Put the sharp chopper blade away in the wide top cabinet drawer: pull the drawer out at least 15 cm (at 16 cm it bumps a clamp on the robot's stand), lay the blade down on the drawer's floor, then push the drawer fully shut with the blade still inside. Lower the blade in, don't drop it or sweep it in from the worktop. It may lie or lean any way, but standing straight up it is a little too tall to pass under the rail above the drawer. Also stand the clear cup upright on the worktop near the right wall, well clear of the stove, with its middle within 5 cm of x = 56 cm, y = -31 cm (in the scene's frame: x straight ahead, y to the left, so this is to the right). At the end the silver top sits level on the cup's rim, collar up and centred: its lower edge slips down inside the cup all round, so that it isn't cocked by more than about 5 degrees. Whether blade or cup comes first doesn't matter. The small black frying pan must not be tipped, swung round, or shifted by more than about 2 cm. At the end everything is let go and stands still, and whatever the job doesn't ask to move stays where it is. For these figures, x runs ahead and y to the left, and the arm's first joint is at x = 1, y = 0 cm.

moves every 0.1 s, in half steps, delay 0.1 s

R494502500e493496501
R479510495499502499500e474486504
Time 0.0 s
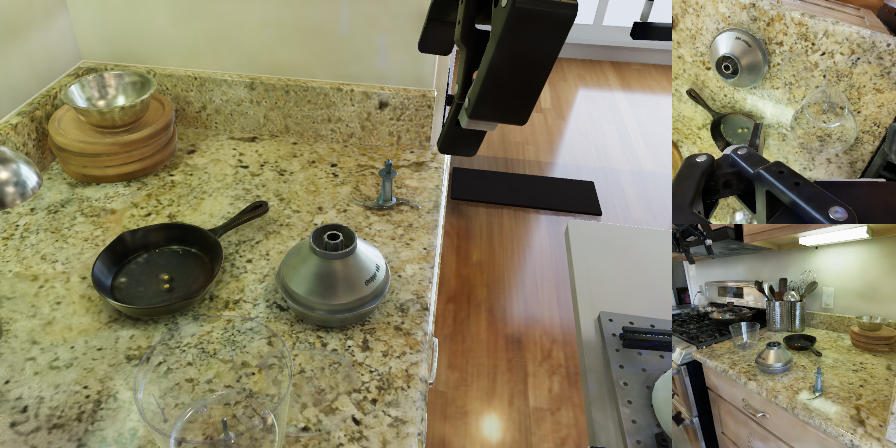C537 R516539333484596523501524403087e645484335

R452524489496506498500e446470509
R423540481493510495500e409456515
R395560473490512492500e369444519
R373580467489516491500e335440523
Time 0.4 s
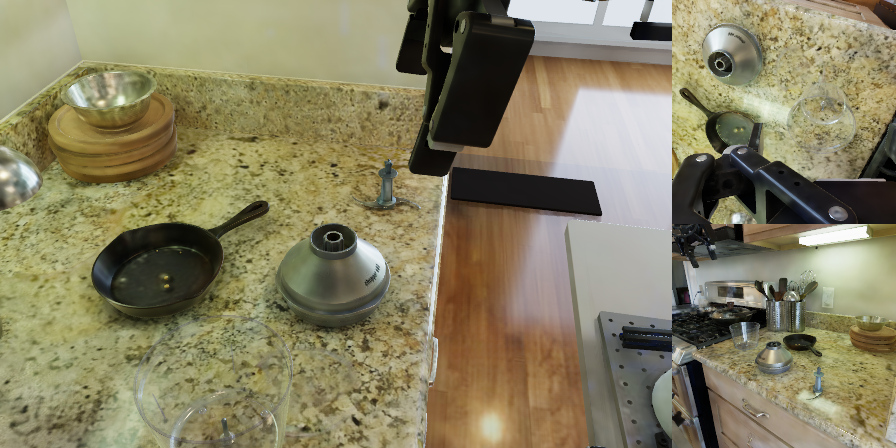C537 R511542331485596521498521402087e639481336

R358602462489518488500e305444523
R352624459488520487500e285458525
R352642456488522487500e275476520
R361656456489524485500e276496514
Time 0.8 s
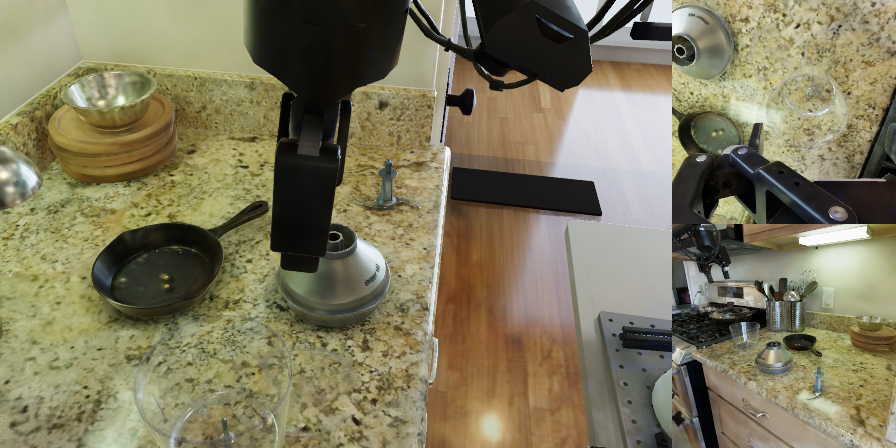C537 R493558326490598517491516402087e616475338

R375660457491524487500e287514509
R392656461494522487500e306530506
R410640466495520488500e334538499
R429614472498516491500e370538496
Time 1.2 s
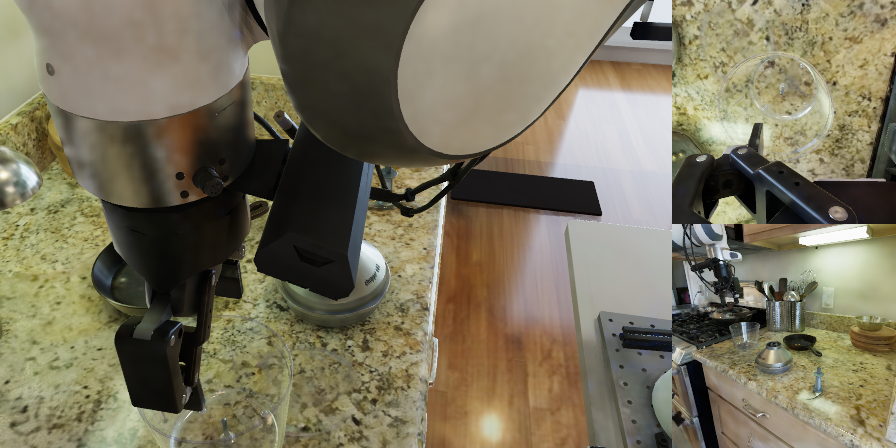C537 R477582320499599512482511402087e588475340

R449576482499512496500e411530497
R465538491501508499500e450518499
R479508498
R487492501
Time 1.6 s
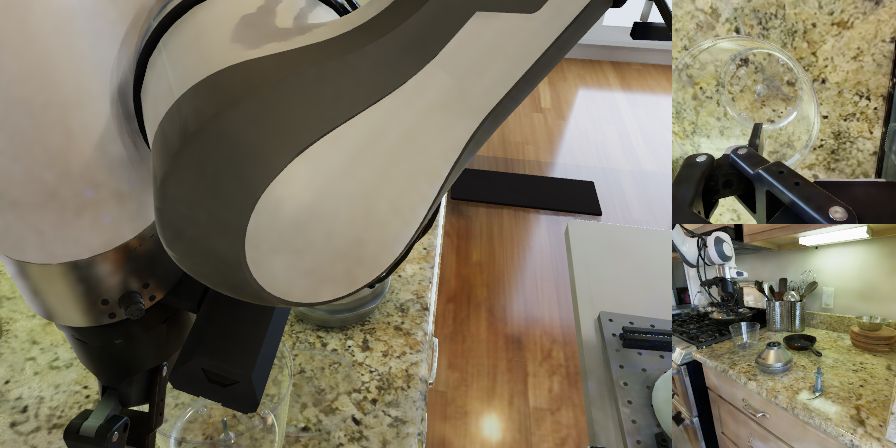C537 R471596317504599510477510403087e573479340

R491490502
R496492504
R498494504
R500494503
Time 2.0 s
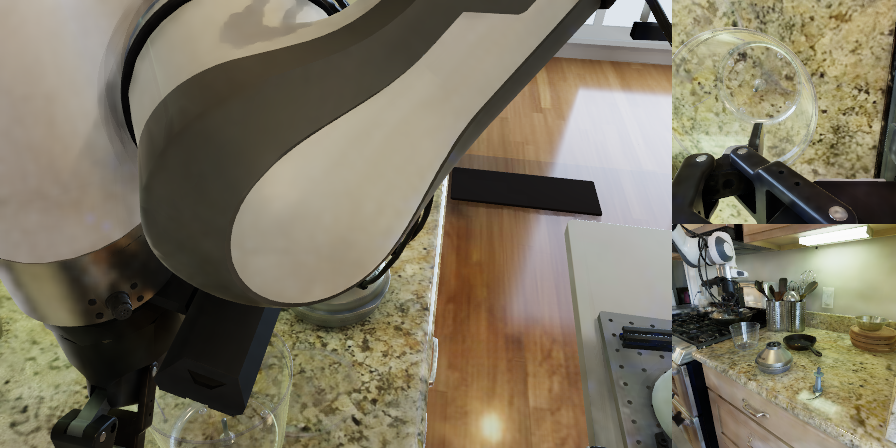C537 R469595317503599510476510403087e572480340

R501496501
hold
R504498502
R504498502
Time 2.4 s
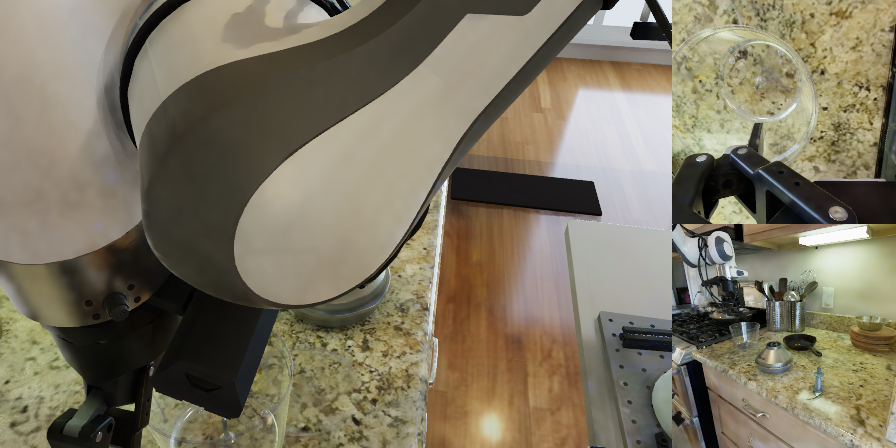C537 R469595317502599511476511404087e572480340

R504498502
R504498502
hold
hold
hold
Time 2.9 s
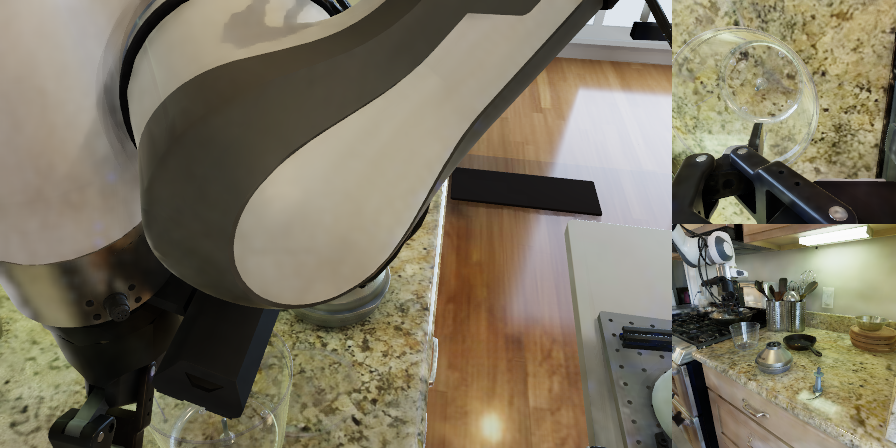C537 R469595317503599511476511404087e572480340

hold
R503510503499500501482
R506522503499500501482
R507534505499500501467
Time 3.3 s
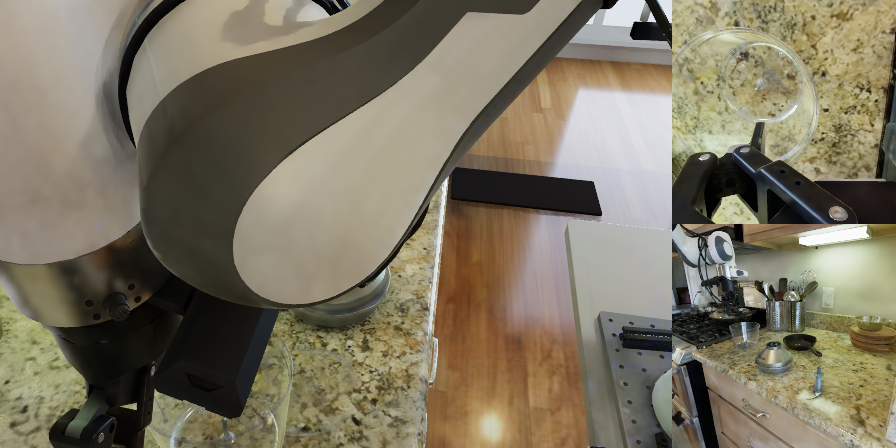C537 R470595317503599511476511404080e572480340

R507544505499500501477
R503562506499500501473
R498576507498500504482
R495574507498500504478
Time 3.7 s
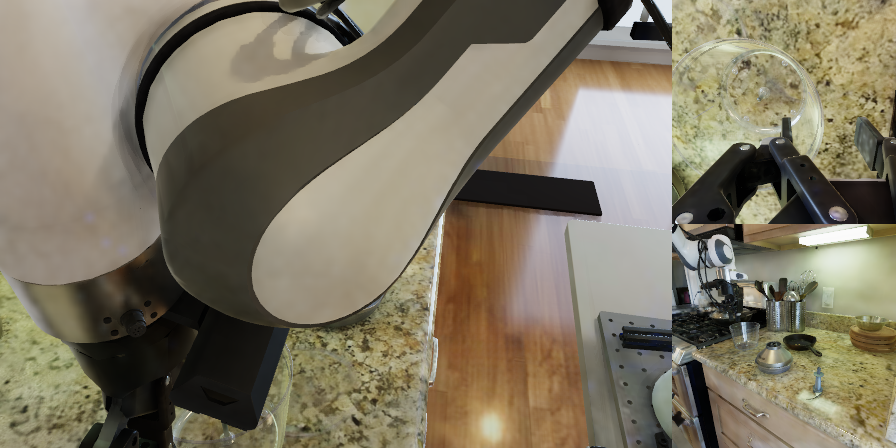C537 R472599317504599512476512404045e572480340

R494566505498500504487
R491546502498500504489
R490528501
R492518500497500506472
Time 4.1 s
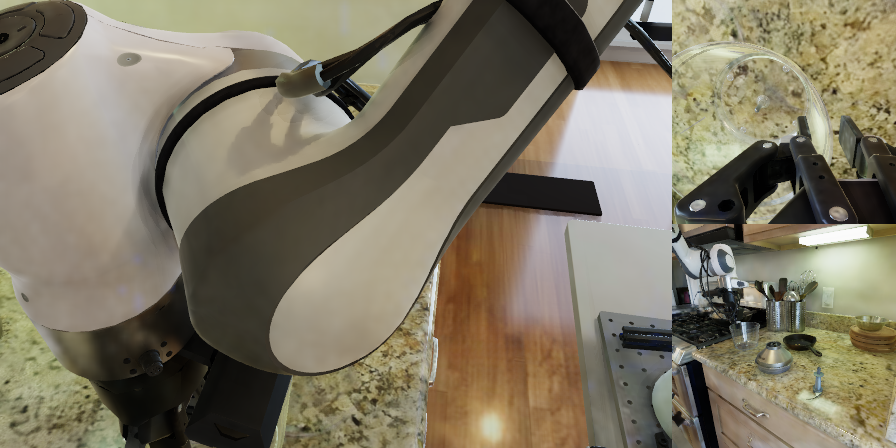C537 R472606318505599512476513404027e568482340

R492514500497500506472
R492514500497500506472
R496512501497500503480
R499510501499500501489
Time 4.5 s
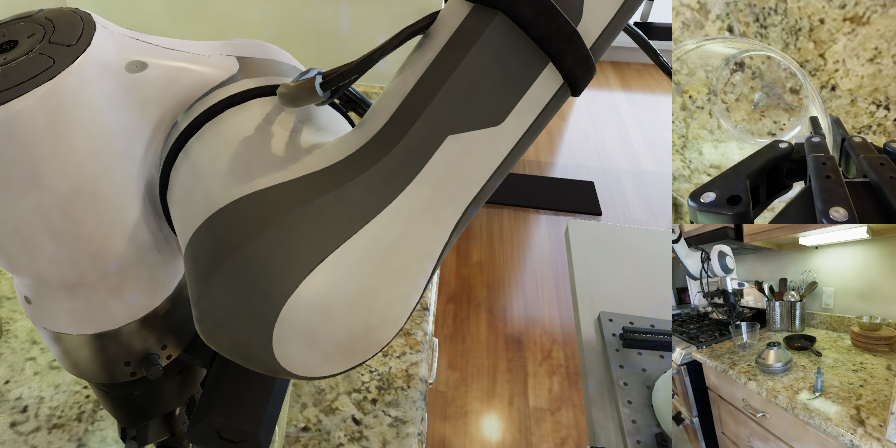C537 R471607318503599511476512404008e568482340

R500508500499500501495
R501508499497500500495
R501508499499500499495
R503508497
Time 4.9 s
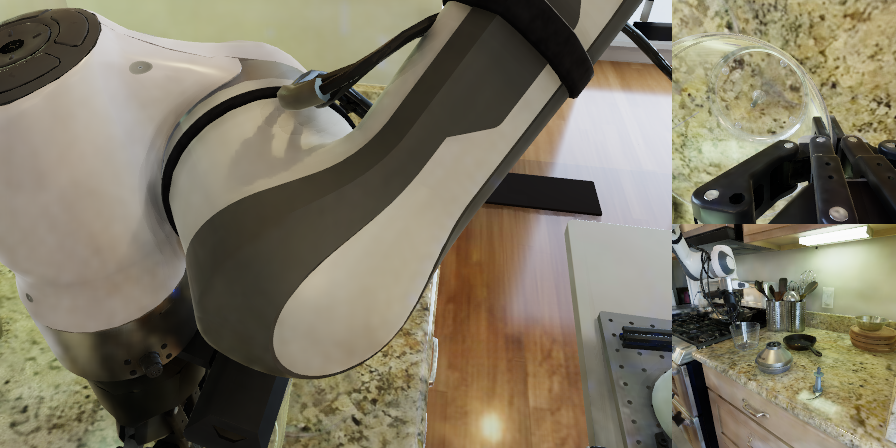C537 R470607318502599511476511404005e568482340

R503508497
R501508499
R501508499
R501474499
R501438499
R501404499
R504370499
R507348499
R510340499
R513376496
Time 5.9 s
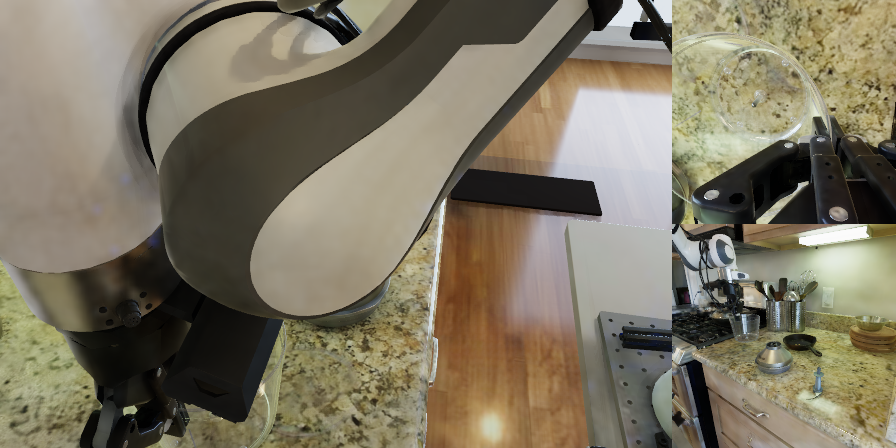C537 R469595319501599511474511404005e573480340

R514416495
R516450494497496494495
R515468492497496494495
R512474495
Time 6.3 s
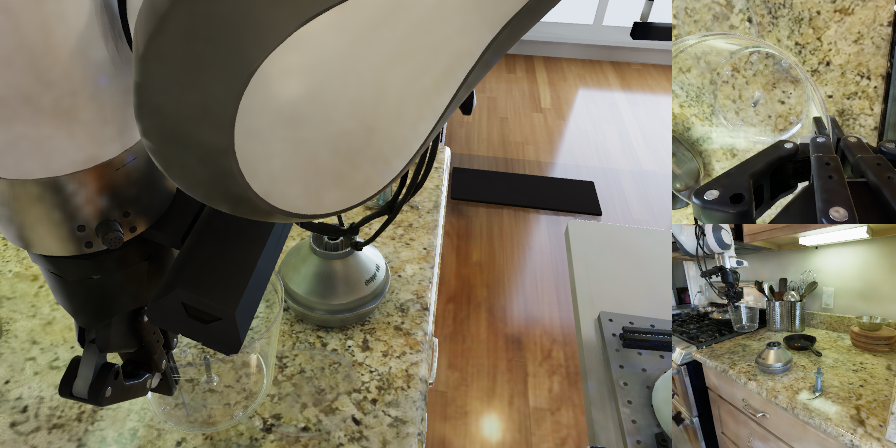C537 R470585319501599511475511404005e578478340

R509480498
R506486503
R504494504
R501498504
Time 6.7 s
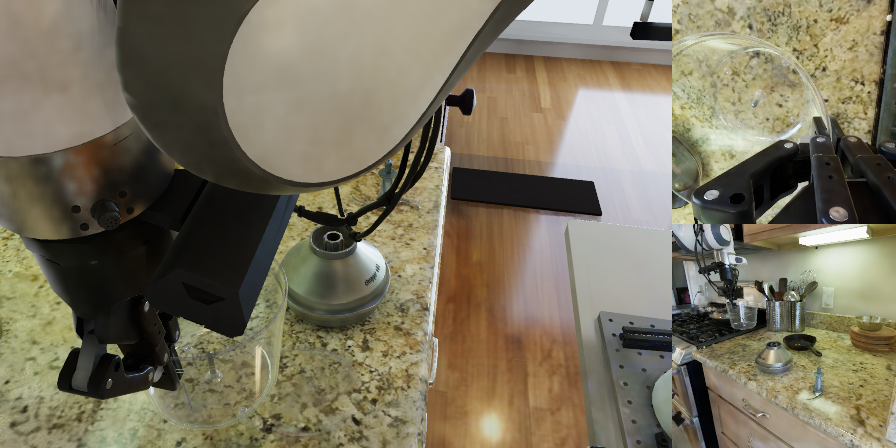C537 R471582318502599510476511403005e579477340

hold
hold
hold
hold
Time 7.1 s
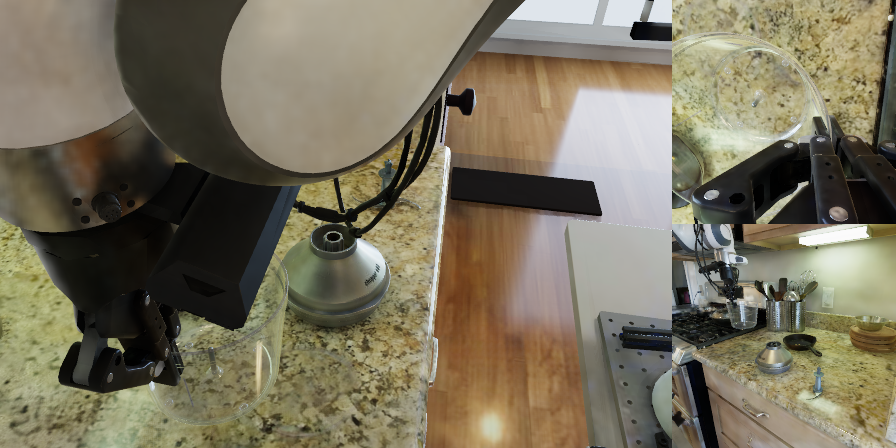C537 R471582318503599510476511404005e579477340

hold
R503504530
R508504560
R511504587
R515502600
R516500601
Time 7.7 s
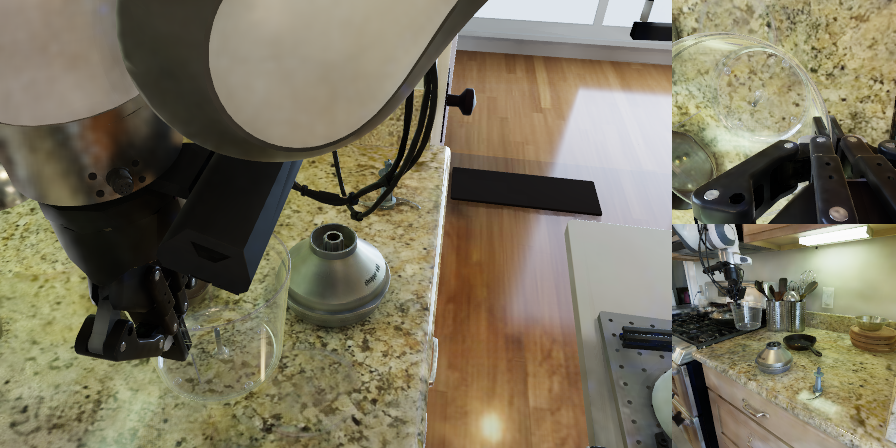C537 R471582326504599511476511404005e580477341

R518498597
R517500593
R514500593
R514502593500500506495
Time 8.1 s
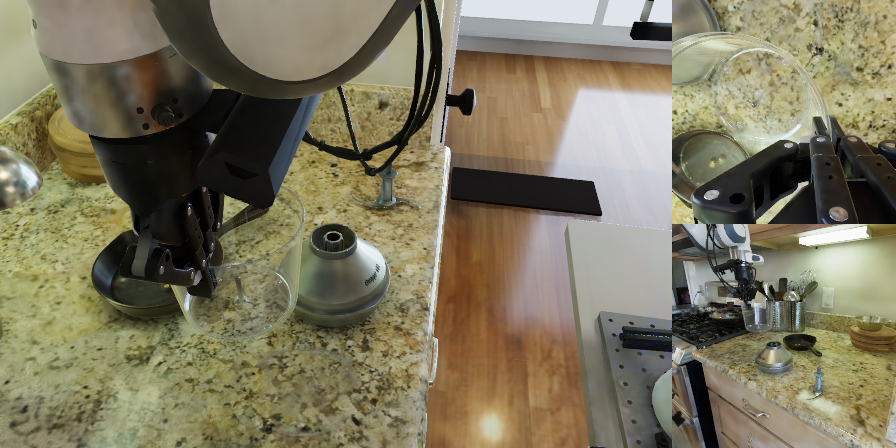C537 R474582342505599511476512404005e583476344

R511502593500500506495
R509502594500498506495
R509504594500498508495
R508504595500498508495
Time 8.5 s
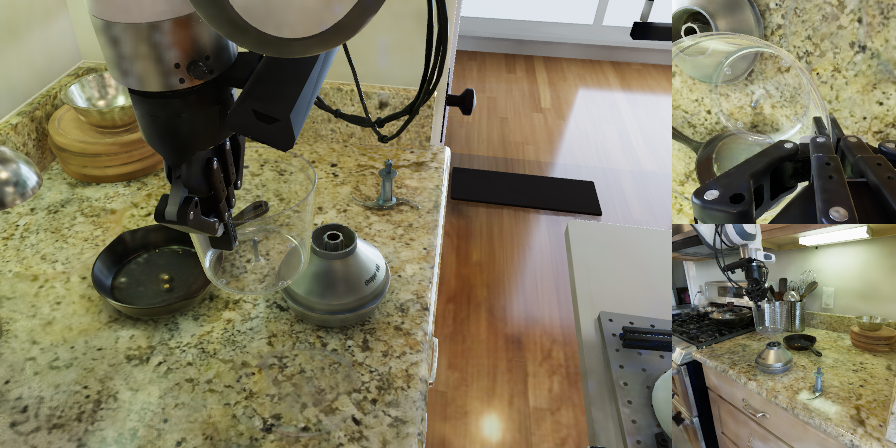C537 R476582356506599510476512404005e585475346

R509504594501498507495
R509502594500498506495
R507502594501498507495
R507502594501498507495
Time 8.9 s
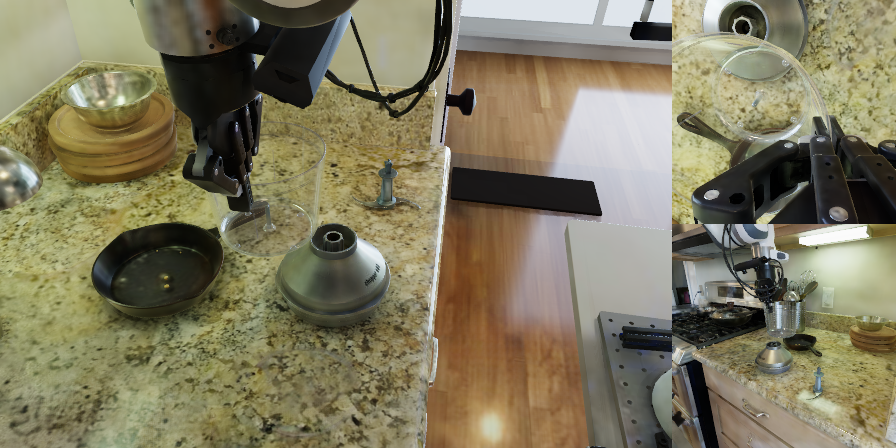C537 R478582371506599510476511404005e586475348

R505502595501500507495
R506502597503500506495
R504504596503498506495
R502504598503498506495
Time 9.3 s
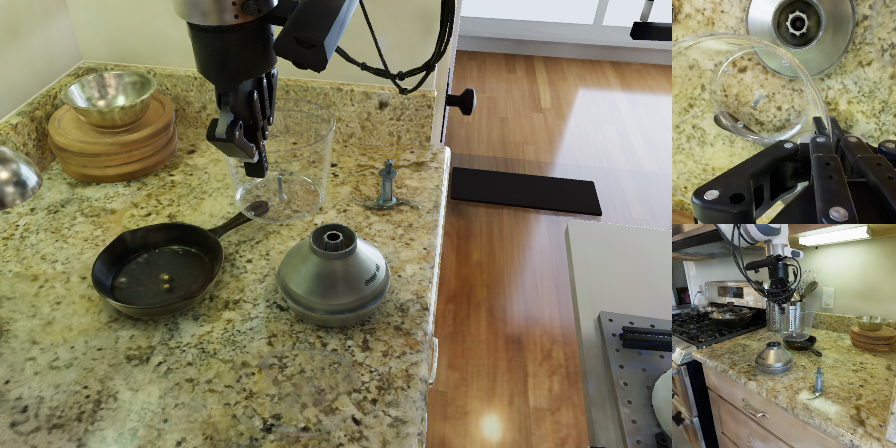C537 R480582385505599509475510404005e587475350

R498504599503498506495
R496506600
R492506602
R488508603
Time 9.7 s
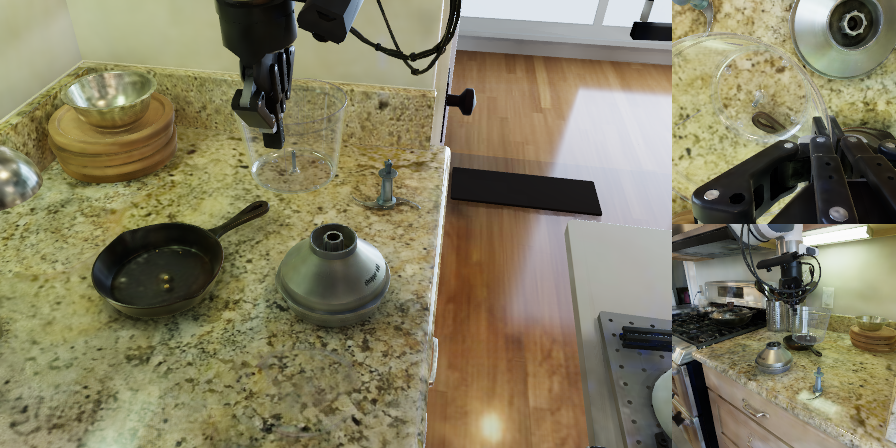C537 R484581399504599509475510404005e587475352

R485510605
R483510607
R483510607
R485510608
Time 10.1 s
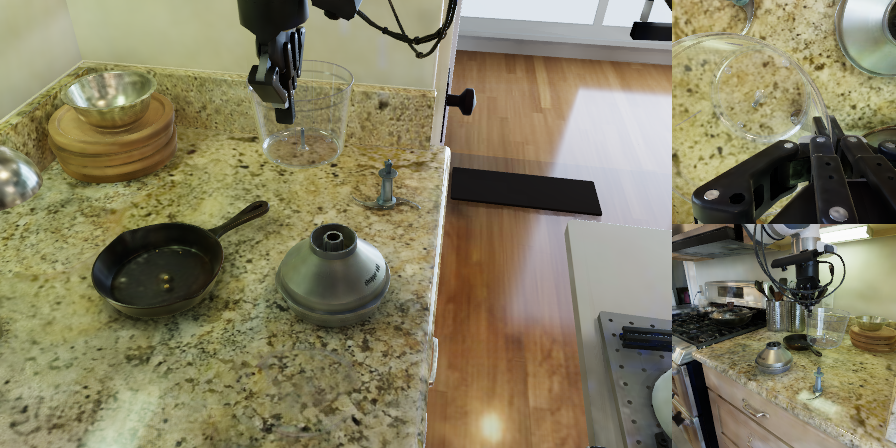C537 R486581414504599509475510404005e585476355

R483512610
R483524607
R483536604
R481554587
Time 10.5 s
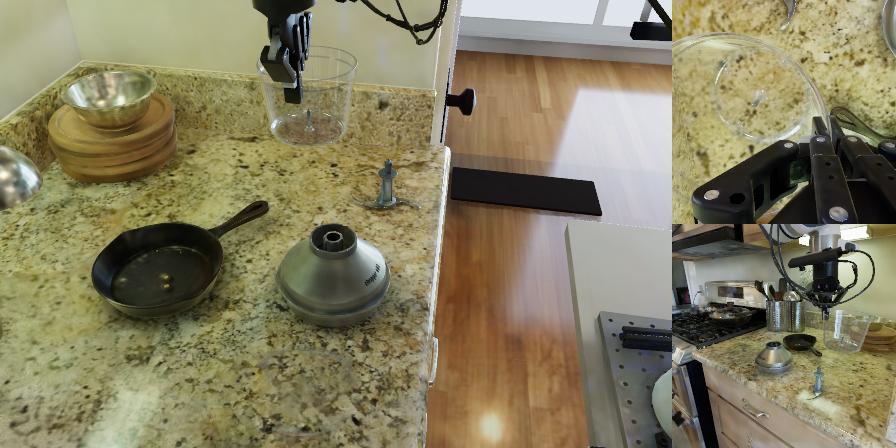C537 R488582428504600509475509404005e581478359

R479566570
R476574548
R477578534
R477578526
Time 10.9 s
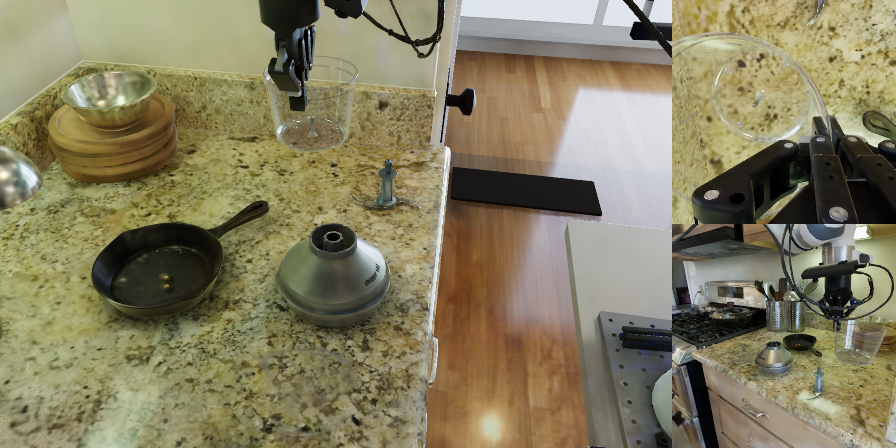C537 R488590436504600509475509404005e576480363

R481580520
R484582518
R487582515
R489568512
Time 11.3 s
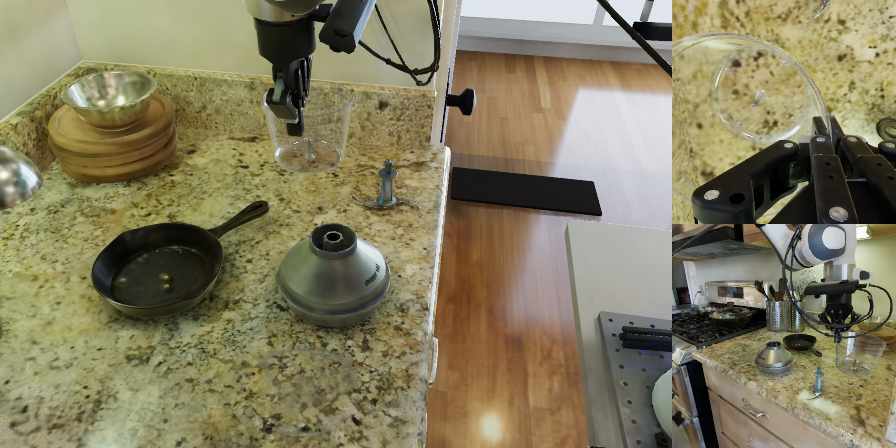C537 R487601437504600509475509404005e571483366

R489552512
R490532509
R491520508
R493520507503498503528
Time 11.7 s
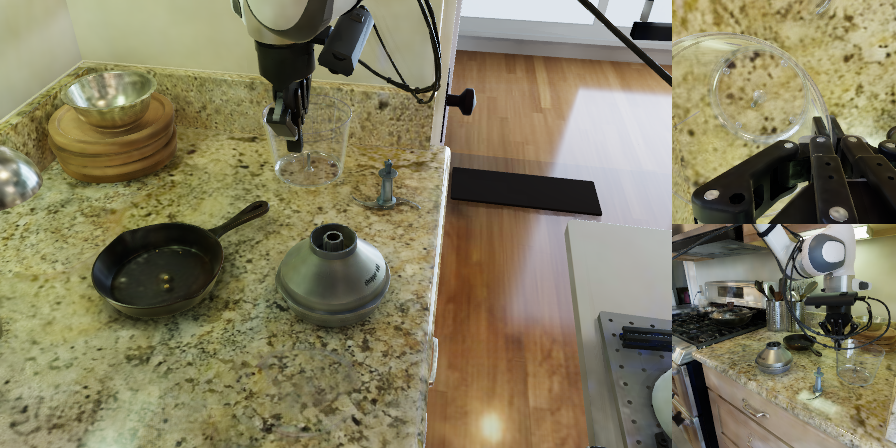C537 R486606438504600509475510404005e568485368

R493518507503498503528
R494516508503498503527
R495512507504500502518
R497468500503500500523
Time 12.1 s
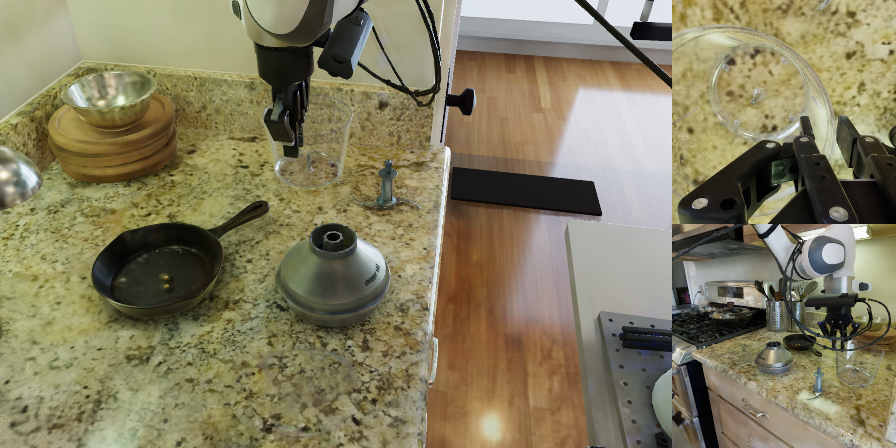C537 R486607438503600510476510403028e568485368

R496424496503500500514
R496404493503500500533
R502396487501500499526
R507402483500500497539
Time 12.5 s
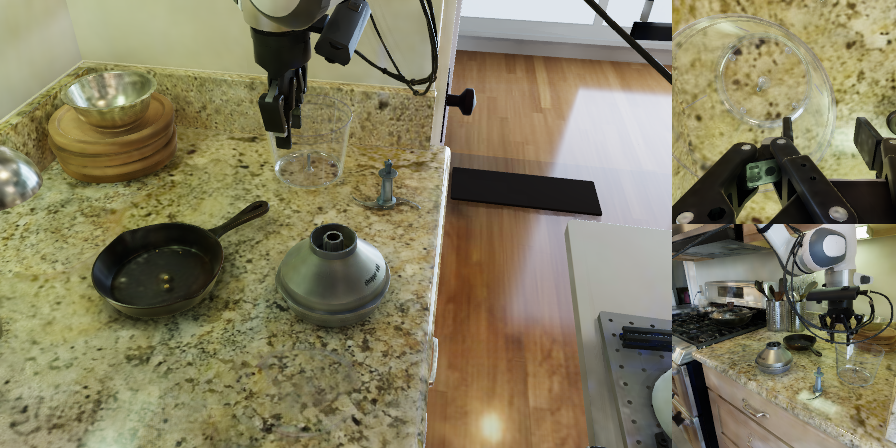C537 R484601439501599510475510404053e569484367

R508412482500500494530
R508440485500500494521
R506464489500500494512
R507482493500500494500
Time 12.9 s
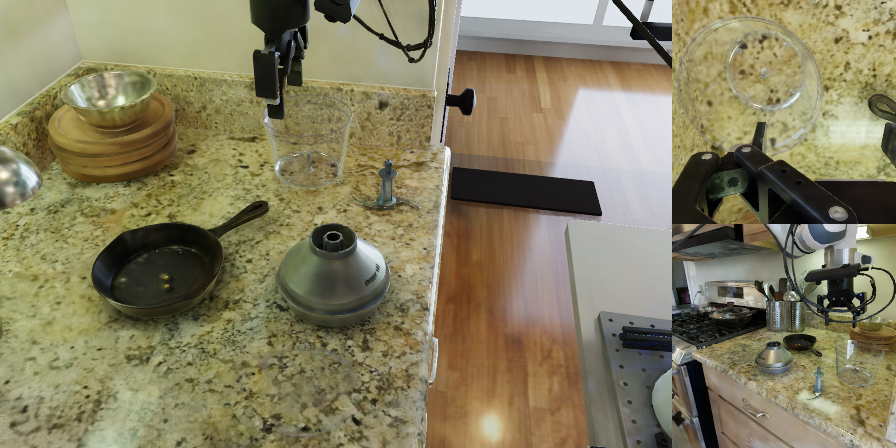C537 R484589437500600510475510404085e574481364

R507492493502500493500
R506492495502500493500
R506492495502500493500
R506492497
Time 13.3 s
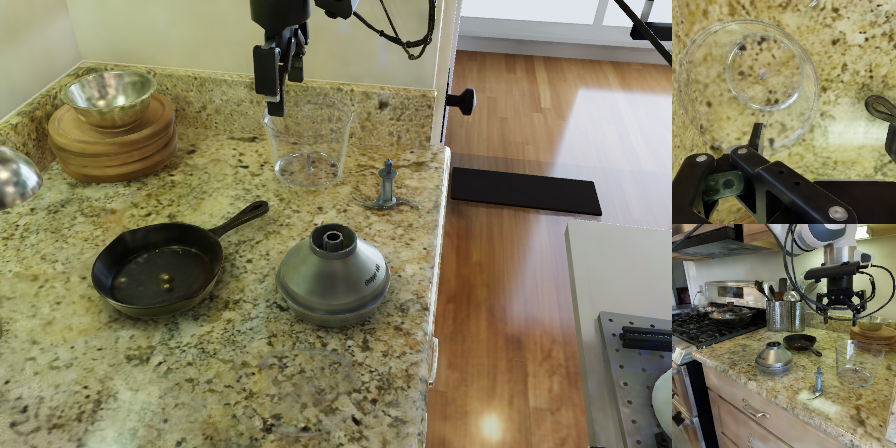C537 R484589437501600509476509403087e575481364

R503492500
R503494503
R503498503
hold
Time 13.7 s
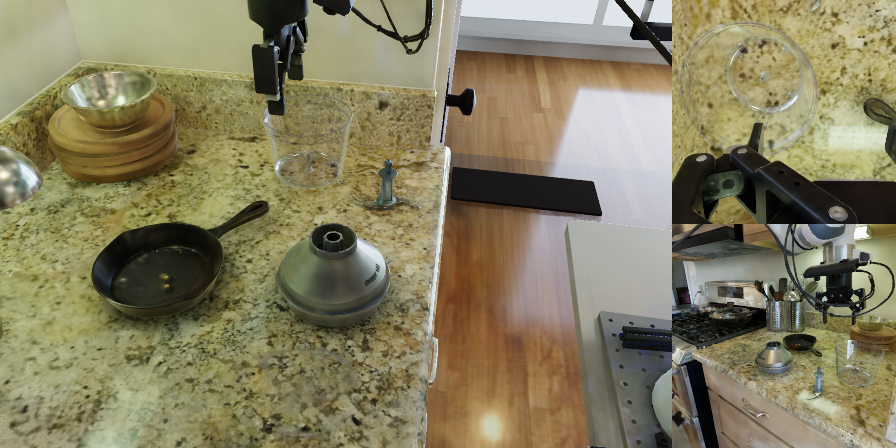C537 R485588436503599510476511403087e574481363

hold
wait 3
R501504483499500501500e506496495
R504516442496500504500e519488483
R514530385491500505500e540478467
